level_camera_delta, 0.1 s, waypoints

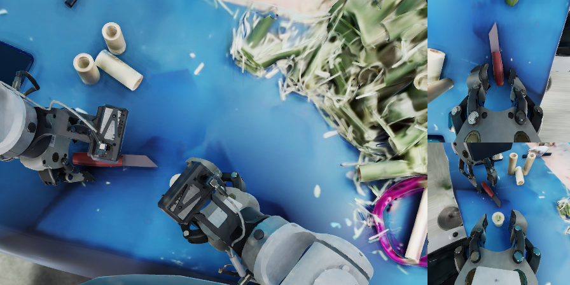R -43 930 140, -68 49 54, 62 0 78, 49. L -174 979 182, 47 88 -7, -16 0 -99, 41. Camera 995, 0 98 21, 100 0 0

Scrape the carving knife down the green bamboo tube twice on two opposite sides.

R503491496500499500501 L497488501500500500501
